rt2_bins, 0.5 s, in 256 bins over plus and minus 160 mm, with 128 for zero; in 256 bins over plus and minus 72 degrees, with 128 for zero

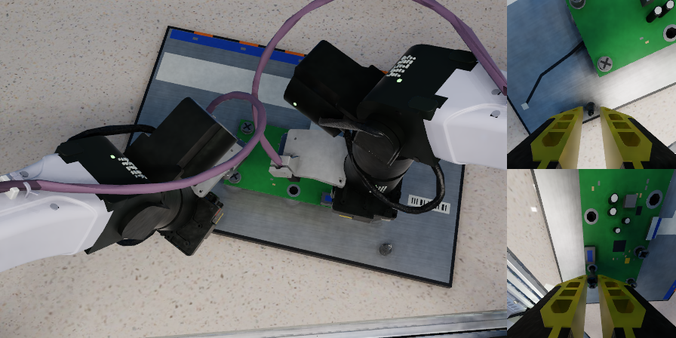R 198 -119 65, 3 -1 -100, 95 -30 4, 13. L 207 72 32, 24 -22 -95, -67 -74 0, 22. Camera -19 31 711, 37 -5 -93, -8 -100 2

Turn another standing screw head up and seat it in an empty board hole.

0 125 126 113 123 135 128 255 128 128 128 128 128 128 194
